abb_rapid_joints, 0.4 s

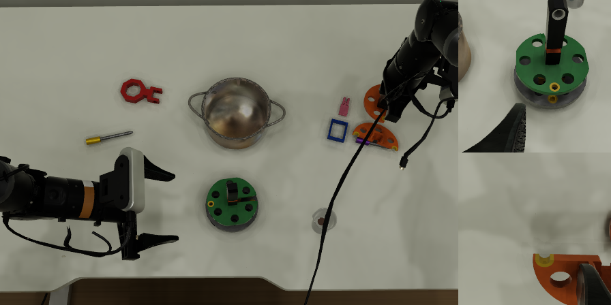R joints 2 136 -98 7 59 105, 443 -278 69, -4 9 -100, -96 29 7, 24. L joints -8 109 -25 80 -52 -10, 214 101 114, 10 -82 -57, -99 -12 0, 92. Camera 6 -3 885, 37 1 -93, 3 -100 0
T_ROB_R: MoveAbsJ [1.5,135.5,-98.3,6.7,58.5,104.9], vmax, fine, tool0;
T_ROB_R: g_MoveTo 23.7;
T_ROB_L: MoveAbsJ [-8.4,108.9,-24.5,79.7,-51.8,-9.9], vmax, fine, tool0;
T_ROB_L: g_MoveTo 92.5;

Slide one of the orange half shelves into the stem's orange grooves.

T_ROB_R: MoveAbsJ [-2.2,128.7,-84.9,8.9,50.2,86.6], vmax, fine, tool0;
T_ROB_R: g_MoveTo 19.2;
